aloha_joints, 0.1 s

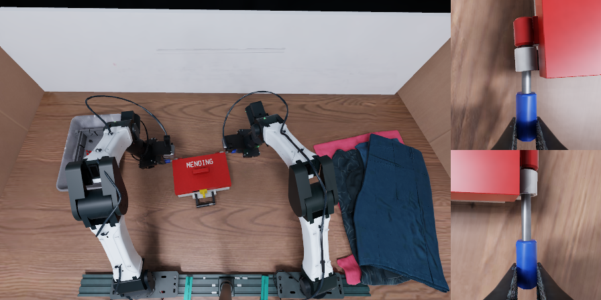R joints 18 133 105 -49 -23 -83, 454 -39 49, 9 43 -90, 96 19 18, 12. L joints 7 125 90 -56 24 92, 407 243 48, 4 -40 -92, -99 -12 1, 12. Camera 41 18 876, 45 -1 -89, 0 -100 1
[0.122, 2.181, 1.571, -0.985, 0.418, 1.602, 0.13, 0.317, 2.328, 1.840, -0.857, -0.394, -1.455, 0.13]

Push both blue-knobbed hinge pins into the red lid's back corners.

[0.110, 2.153, 1.527, -0.948, 0.419, 1.548, 0.06, 0.350, 2.332, 1.839, -0.837, -0.394, -1.405, 0.00]
